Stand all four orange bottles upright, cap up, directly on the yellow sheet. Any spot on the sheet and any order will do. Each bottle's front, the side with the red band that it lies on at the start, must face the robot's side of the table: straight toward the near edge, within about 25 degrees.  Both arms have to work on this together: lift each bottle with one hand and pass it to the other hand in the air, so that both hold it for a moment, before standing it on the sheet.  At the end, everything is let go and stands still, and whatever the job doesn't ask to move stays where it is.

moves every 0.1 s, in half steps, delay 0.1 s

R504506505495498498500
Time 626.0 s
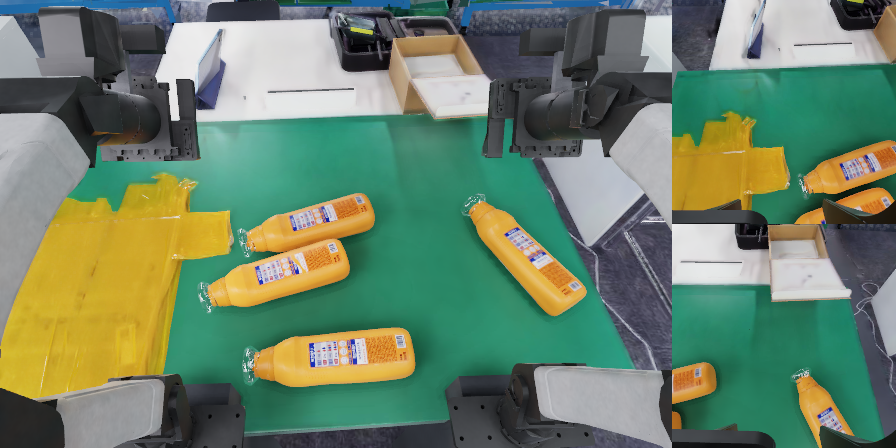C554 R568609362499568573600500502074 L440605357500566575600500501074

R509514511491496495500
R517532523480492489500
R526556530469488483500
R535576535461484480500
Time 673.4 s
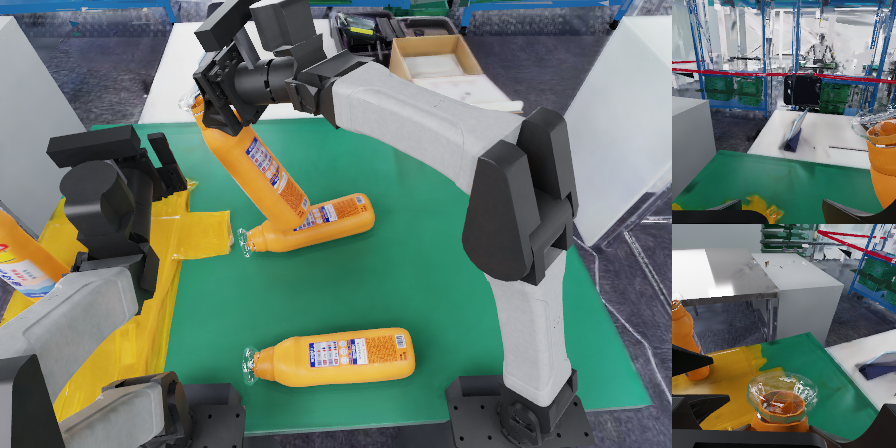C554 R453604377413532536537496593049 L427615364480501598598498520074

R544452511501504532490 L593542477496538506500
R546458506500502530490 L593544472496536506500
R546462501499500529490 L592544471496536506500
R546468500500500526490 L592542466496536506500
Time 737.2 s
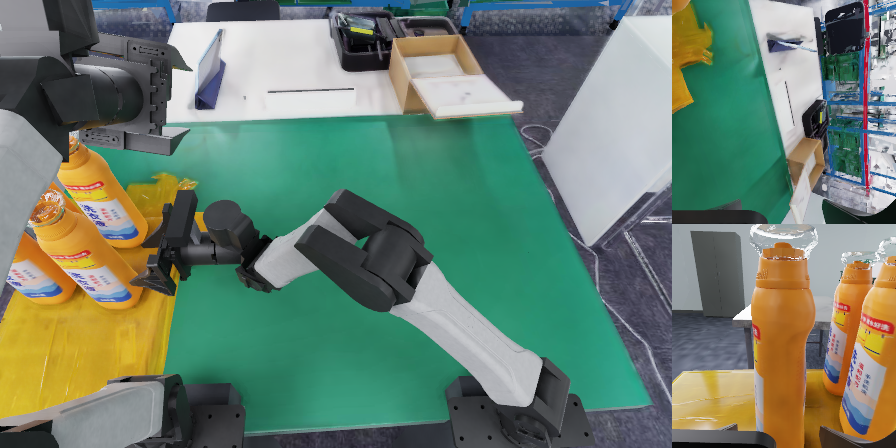C554 R413656338400501497497503600074 L451586361496557582516419557074

hold
hold
hold
hold
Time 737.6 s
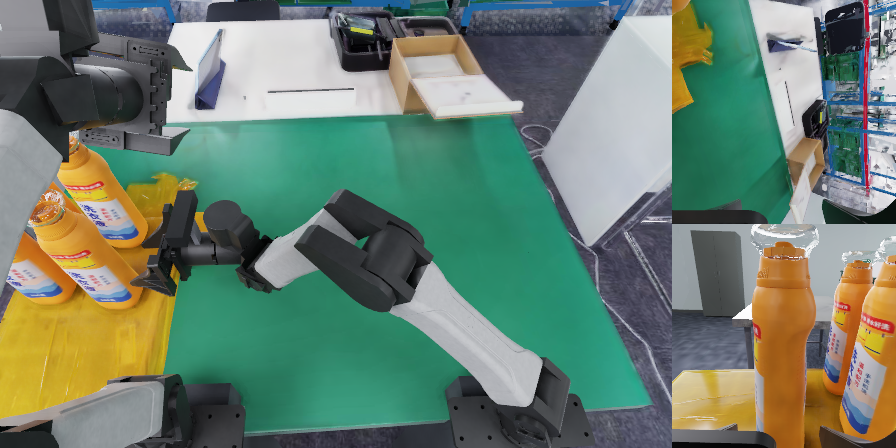C554 R414657338400501497497502600074 L451586361496557582516419557074

done
